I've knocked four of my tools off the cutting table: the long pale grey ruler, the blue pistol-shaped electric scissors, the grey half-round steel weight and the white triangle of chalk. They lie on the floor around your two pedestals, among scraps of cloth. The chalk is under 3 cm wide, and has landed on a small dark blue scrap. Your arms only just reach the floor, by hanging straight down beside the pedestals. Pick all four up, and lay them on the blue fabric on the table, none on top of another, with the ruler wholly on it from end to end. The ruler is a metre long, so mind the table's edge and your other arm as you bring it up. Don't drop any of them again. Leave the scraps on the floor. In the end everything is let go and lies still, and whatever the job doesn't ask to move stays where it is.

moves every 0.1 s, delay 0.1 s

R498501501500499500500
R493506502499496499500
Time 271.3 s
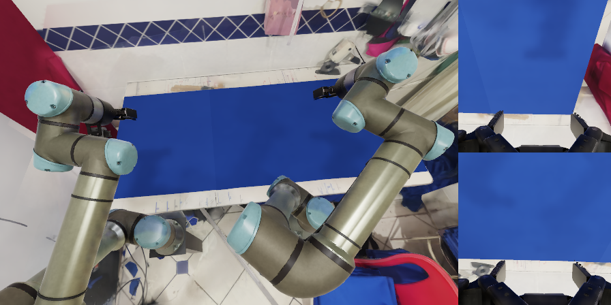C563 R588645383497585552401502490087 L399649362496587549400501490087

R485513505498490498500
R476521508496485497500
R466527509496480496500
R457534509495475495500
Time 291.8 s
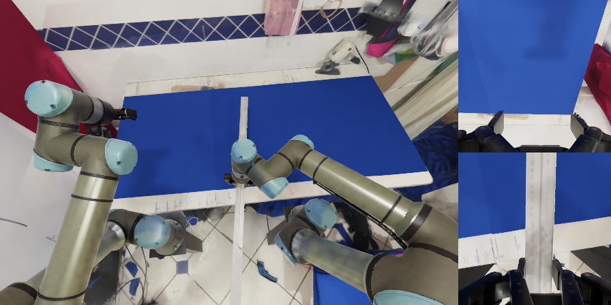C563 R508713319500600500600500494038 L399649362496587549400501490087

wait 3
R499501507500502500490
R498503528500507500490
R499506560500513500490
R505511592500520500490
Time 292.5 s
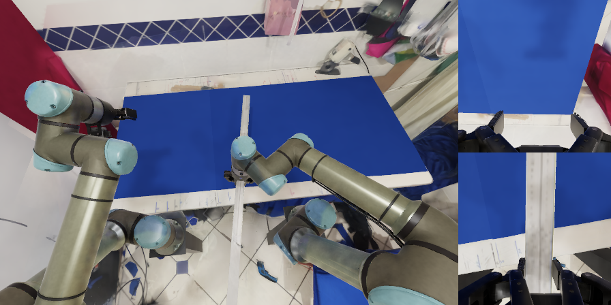C563 R507714327500600500599500486038 L399649362496587549400501490087

R518519616500524500490
R537528633500528500490
R559537640500530500490
R545526590500520500490
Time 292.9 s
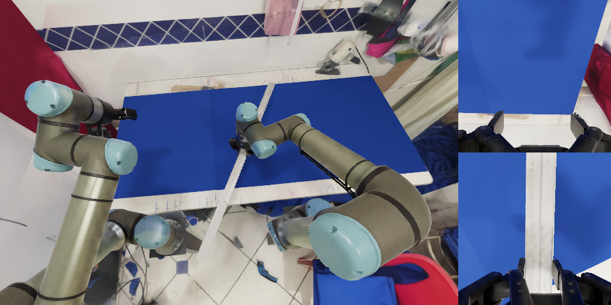C563 R517722373500600500589500455038 L399649362496587549400501490087

R557531584500520500490
R573537584500521500490
R567534576500519500490
R568534559499517500490
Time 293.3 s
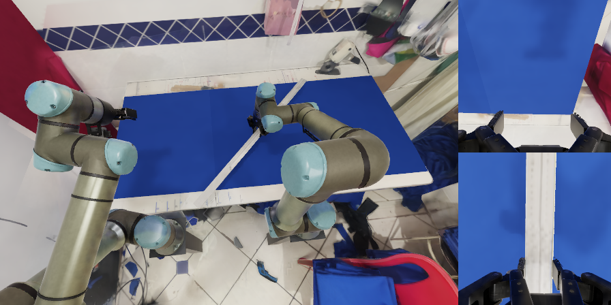C563 R541735405500600500574500433038 L399649362496587549400501490087

R570535550500516501490
R586542556500519501490
R556528531500511500490
R525513513500505500490
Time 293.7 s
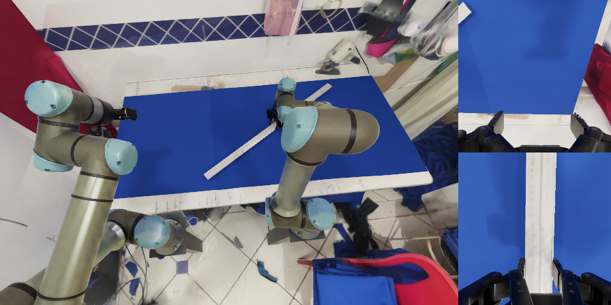C563 R564746421500600500561500421038 L399649362496587549400501490087

R506504503
hold
hold
hold
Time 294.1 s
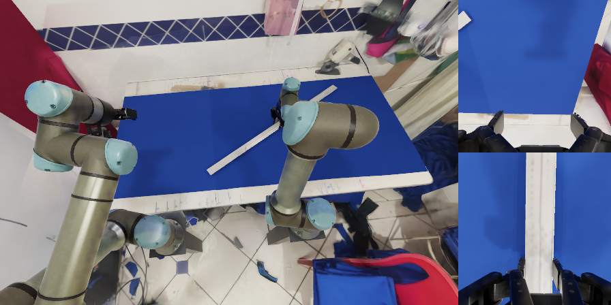C563 R566747422500600500560500420038 L399649362496587549400501490087

R500506500
R500511500
R500515500
R500511500
R500508500
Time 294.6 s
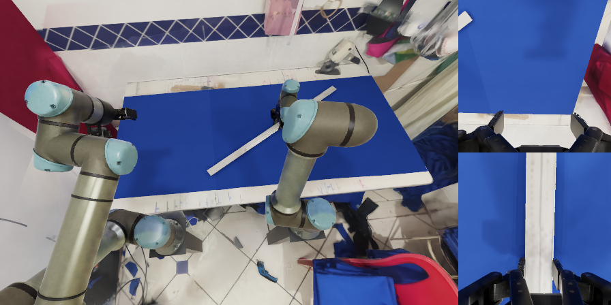C563 R566751422500600500560501420038 L399649362496587549400501490087

R500506499
R500505499499500500518
R500503499499500500518
R500501500500500500518
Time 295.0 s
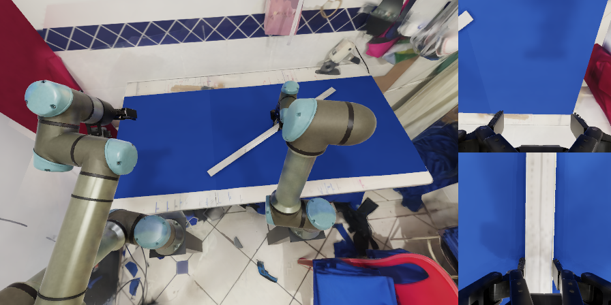C563 R566752422500600500560500420045 L399649362496587549400501490087

R500500500500500500512
hold
hold
hold
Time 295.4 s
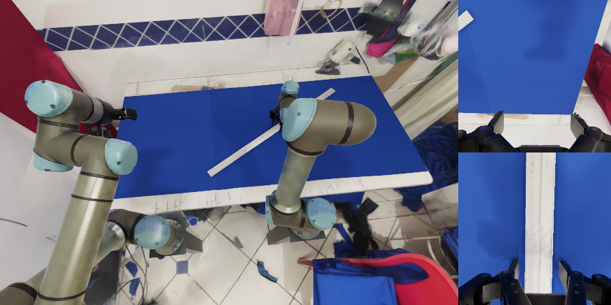C563 R566752422500600500560500420056 L399649362496587549400501490087

hold
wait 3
R500494500500500500531
R500488500500500500531
R500483500500500500529
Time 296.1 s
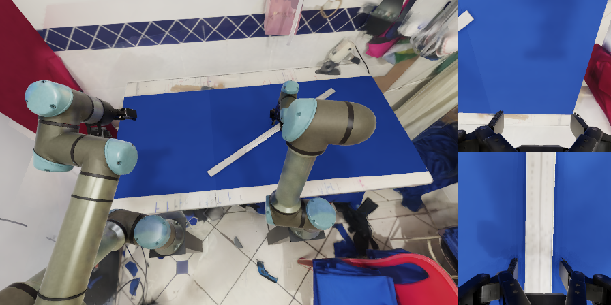C563 R566751422500600500560500420071 L399649362496587549400501490087

R500482501500500500516
R500482501
R500483501
R500489500
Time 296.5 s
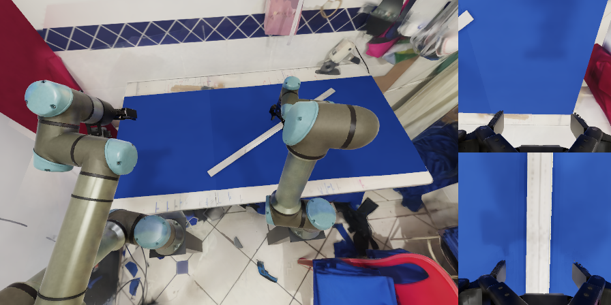C563 R566745422500600499560500420087 L399649362496587549400501490087

R500495500
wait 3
R494499497500499500500
R478498490500496500500
R454496479500492500500
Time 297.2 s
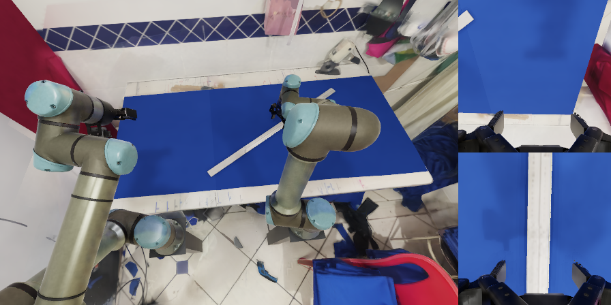C563 R563743421500600500561500421087 L399649362496587549400501490087

R432494465500488500500
R416493450500485500500
R406492433500482499500
R403493418500479499500
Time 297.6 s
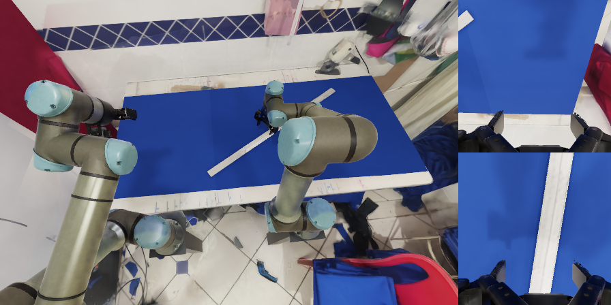C563 R536741404500600499574500433087 L399649362496587549400501490087

R406493403500477499500
R416495391500476500500
R428496382500476500500
R443499379500476500500
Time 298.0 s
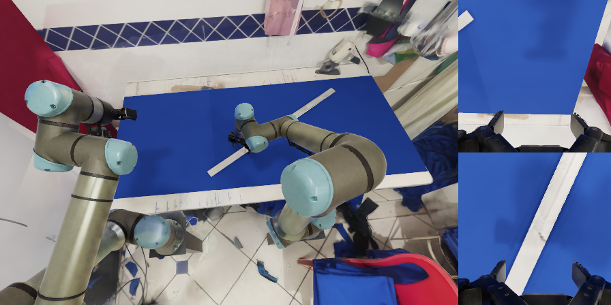C563 R506739366501600500590499457087 L399649362496587549400501490087

R458500380500476499500
R474502385500477499500
R487503395500479499500
R498504409500482500500
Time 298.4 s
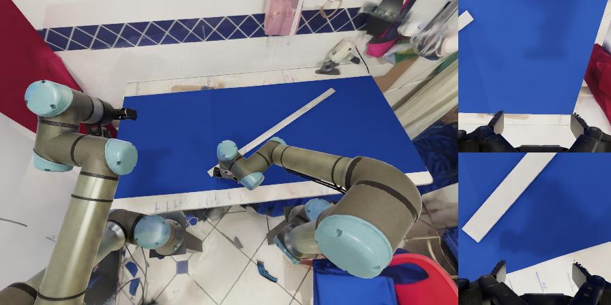C563 R495739324502600500599498485087 L399649362496587549400501490087

R503504427500486500500
R506503446500489500500
R505502467500493500500
R503501485500497500500
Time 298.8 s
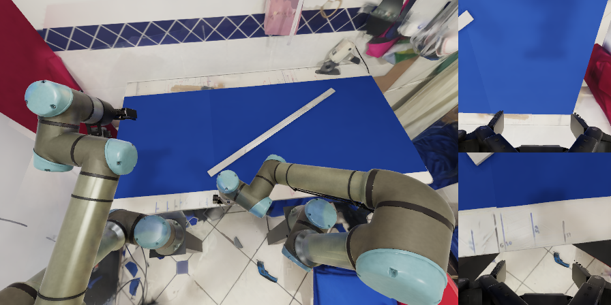C563 R497740302501600500600499500087 L399649362496587549400501490087

R502501496
hold
hold
hold
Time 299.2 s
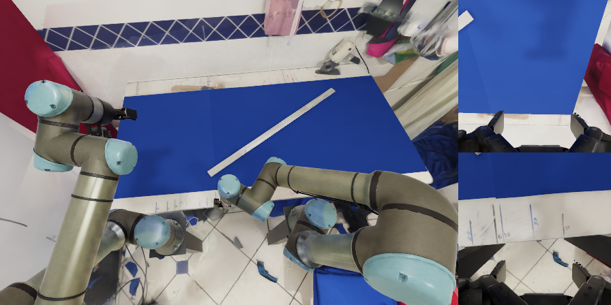C563 R497740301502600500600498501087 L399649362496587549400501490087

R498502498500499499500
R493506494500497499500
R484511487500494499500
R476518479500491500500
R470525469500489500500
R466534458501486500500
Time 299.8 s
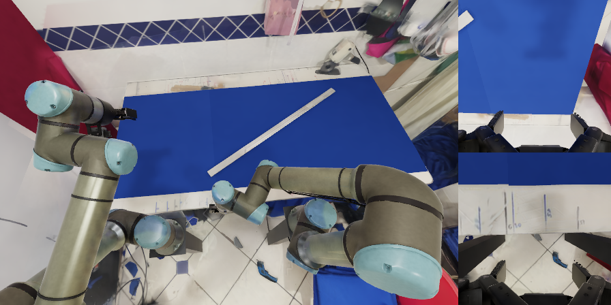C563 R490746294502600501599498510087 L399649362496587549400501490087

R464542446501484499500
R466550434501482499500
R472559423501481499500
R481567412501479499500
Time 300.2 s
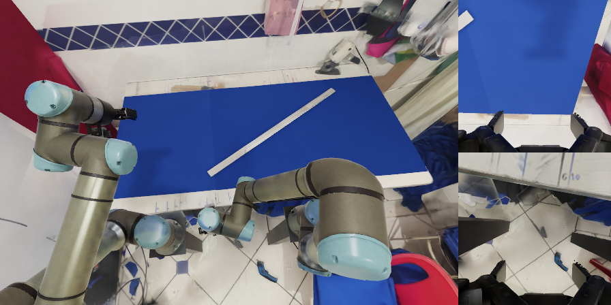C563 R478763272502600502595497531087 L399649362496587549400501490087

R493575404502478499500
R507581399501477500500
R524587398502477500500
R541590401501478500500
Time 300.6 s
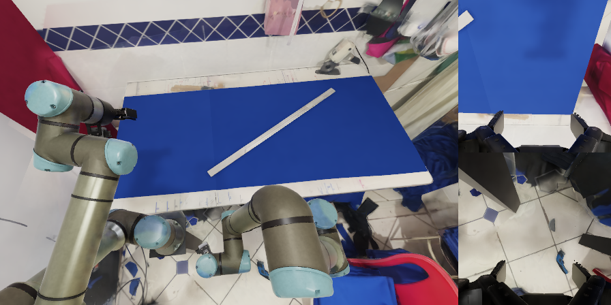C563 R480791236501600505582497557087 L399649362496587549400501490087

R557591407502478500500
R570590418501479500500
R579586432502479500500
R584581447501481500500
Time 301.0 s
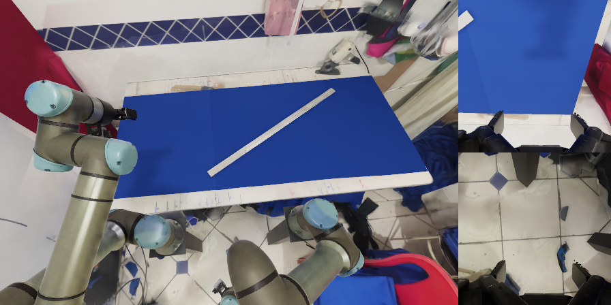C563 R503823206499600506564496576087 L399649362496587549400501490087

R584574461501482500500
R580566474501484500500
R572556485501486500500
R560545494501489501500
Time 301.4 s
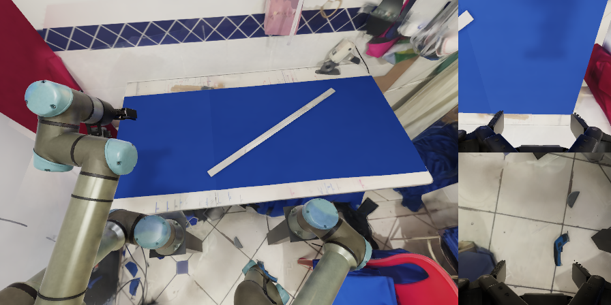C563 R532847195497600507547495588087 L399649362496587549400501490087

R546533498501492501500
R528520500501495500500
R513509501
R503503501
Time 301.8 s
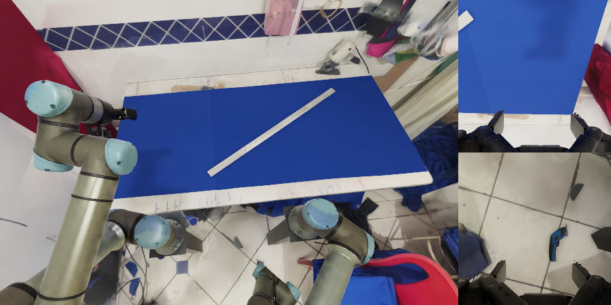C563 R544855195496600508540494591087 L399649362496587549400501490087

R501501501
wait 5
R497505501
R485516503500502500500
R467533508499505499500
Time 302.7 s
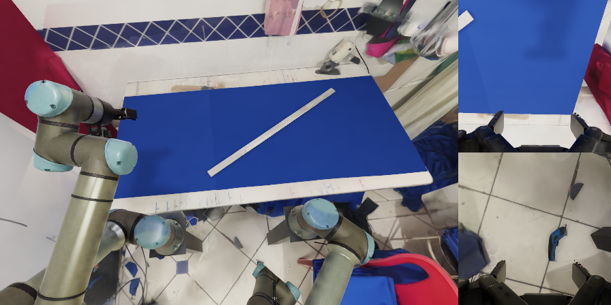C563 R543857195496600508540494591087 L399649362496587549400501490087

R449550517499507499500
R436565528499509498500
R429578541499510498500
R428589555498512497500
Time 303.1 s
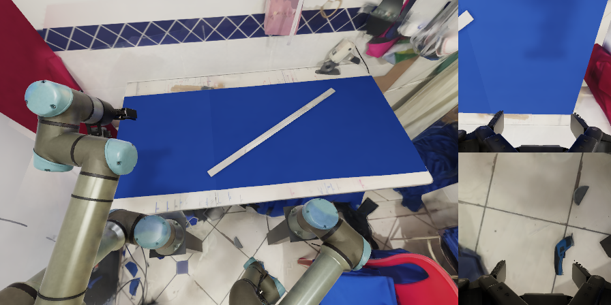C563 R522879203499600507550494587087 L399649362496587549400501490087

R433596569498513497500
R443600582498514498500
R457600591497514498500
R474598595497514499500
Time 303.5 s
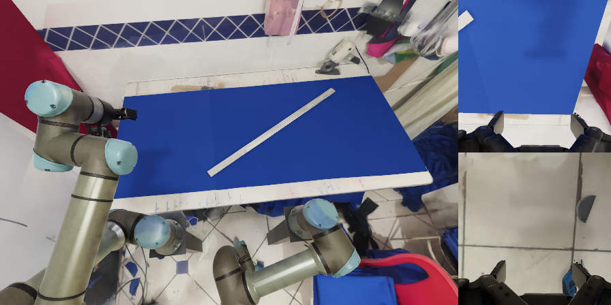C563 R499914230503600504563495577087 L399649362496587549400501490087

R491592592497513499500
R507585586497513500500
R519576576497512500500
R526565564497512500500
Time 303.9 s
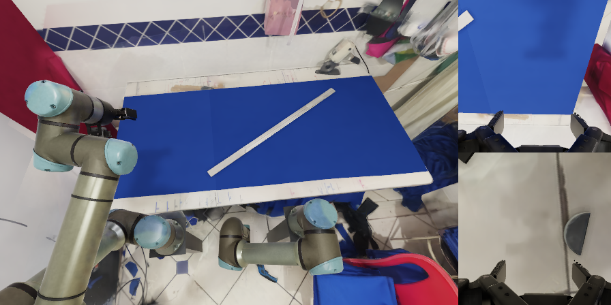C563 R498946262504600499575498566087 L399649362496587549400501490087

R529553550498510500500
R528541537498509500500
R523530524498506501500
R514518514499504501500
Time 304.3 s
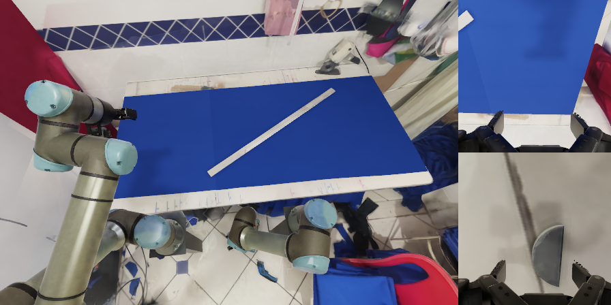C563 R507962277503600496582499557087 L399649362496587549400501490087

R506508506
R501501502
hold
hold
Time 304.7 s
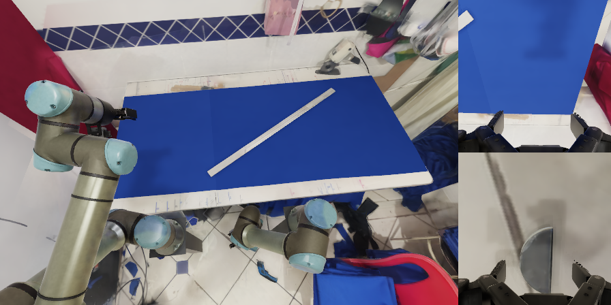C563 R509964278503600495583500556087 L399649362496587549400501490087

R498499501
R498499501
R498500501
R498500501
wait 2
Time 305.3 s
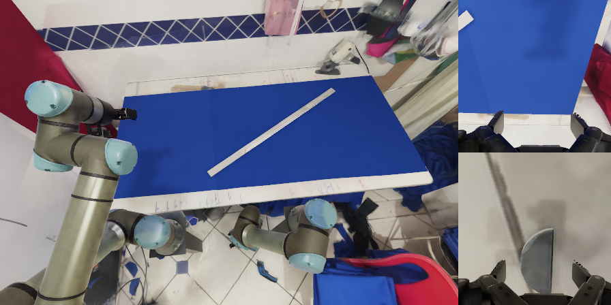C563 R509964279503600496583500556087 L399649362496587549400501490087

hold
hold
R499505499
R499509499
R500512498
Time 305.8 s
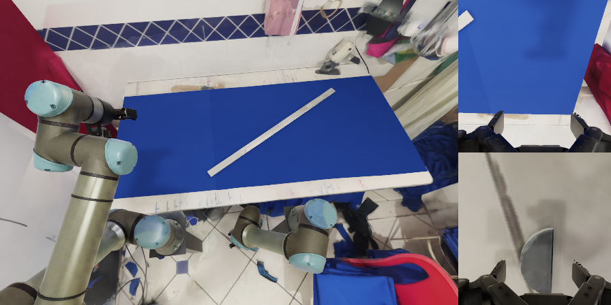C563 R508965279502600496583500556087 L399649362496587549400501490087

R502511498
R501511498
R501508499
R502507499
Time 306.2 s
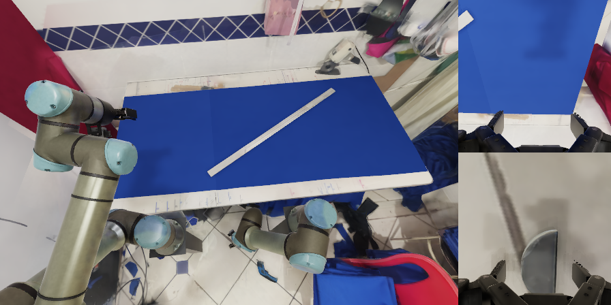C563 R508969278502600496583500556087 L399649362496587549400501490087

R502506499
R502505499500500500460
R502502499500500499460
R502500499500500499460
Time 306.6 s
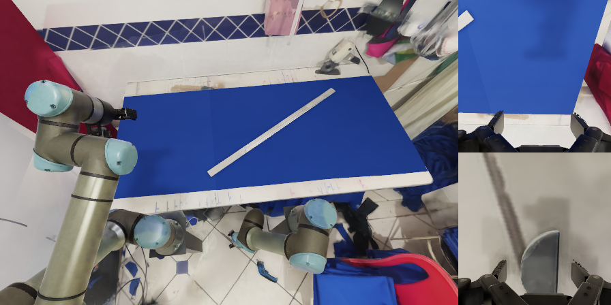C563 R508970278503600496583500556068 L399649362496587549400501490087

R501500499500500500460
R499500500500500500460
R499500500500500500460
R501501500499500500460
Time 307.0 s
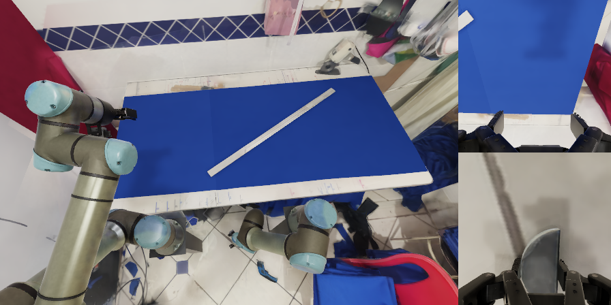C563 R509970278503600496583500556050 L399649362496587549400501490087

R500500500500500500460
hold
R500500500
R500500500
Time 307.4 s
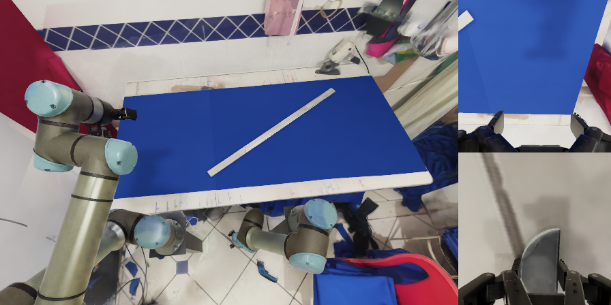C563 R509970278503600495583500556050 L399649362496587549400501490087

hold
R505499498
hold
hold
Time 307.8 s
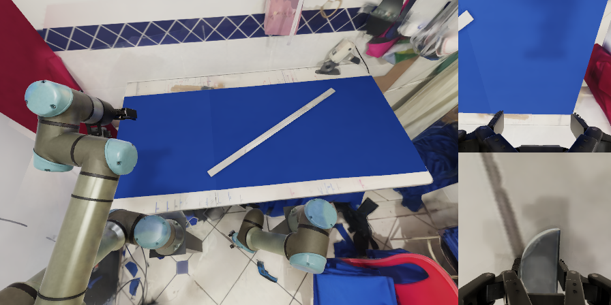C563 R510970278504600496583499556050 L399649362496587549400501490087

R498500501
R498500501
R498494501
R500488500
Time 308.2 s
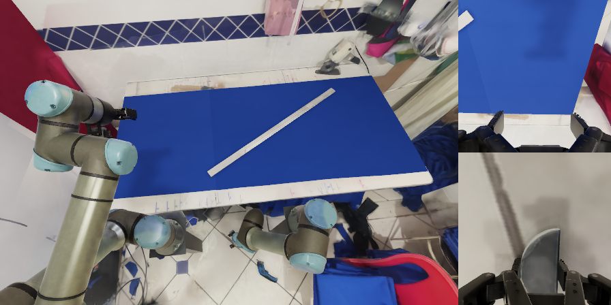C563 R509970278503600496583500556050 L399649362496587549400501490087

R499483500
R499484500
R499490500
R499496500
